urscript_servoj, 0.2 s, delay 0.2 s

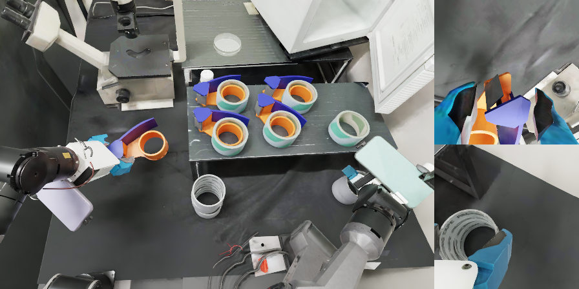R joints -55 41 -24 -1 36 142, 128 -483 87, 29 -59 -75, -90 -44 0, 86. L joints -13 64 -58 4 61 -10, 302 173 141, 48 -14 -86, 71 64 30, 55. Camera -3 5 714, 45 -14 -88, -18 -98 7
servoj([-0.9668, 0.7203, -0.4144, -0.0232, 0.6279, 2.4793]) # right
rq_move(94) # right
servoj([-0.2343, 1.1111, -1.0105, 0.0632, 1.0567, -0.1705]) # left
rq_move(152) # left

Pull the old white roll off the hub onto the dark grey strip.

servoj([-0.9659, 0.7214, -0.4074, -0.0246, 0.6169, 2.4829]) # right
rq_move(56) # right
rq_move(209) # left
